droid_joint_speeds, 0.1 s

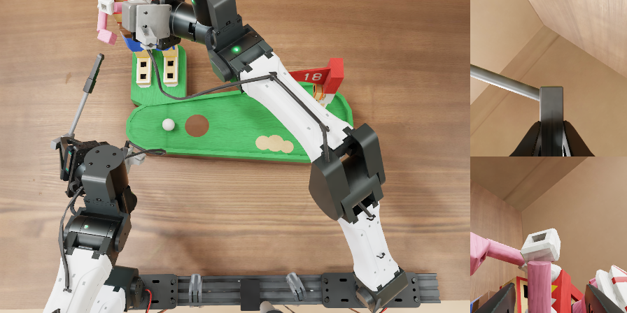R joints 36 132 121 2 -29 -54, 490 207 309, 41 90 -13, 64 -18 75, 48. L joints -9 47 25 -5 -51 113, 267 341 200, 67 68 -30, -66 35 -67, 15. Camera 32 22 907, 28 1 -96, -1 -100 -1

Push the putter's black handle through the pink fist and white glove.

[0.00, -0.01, -0.03, 0.01, -0.03, -0.02, 0.53, 0.00, 0.00, 0.00, 0.00, 0.00, 0.00, 1.00]
